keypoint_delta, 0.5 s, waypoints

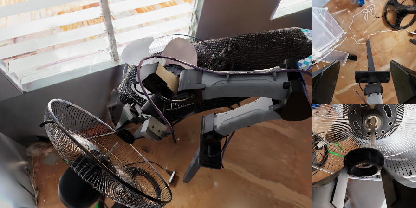R -91 561 242, -64 44 -63, -70 -67 25, 57. L -179 450 -317, -43 90 9, 19 0 98, 87. Camera 756, 0 85 52, 100 0 0

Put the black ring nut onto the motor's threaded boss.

R497490488470480513528485469 L500500500
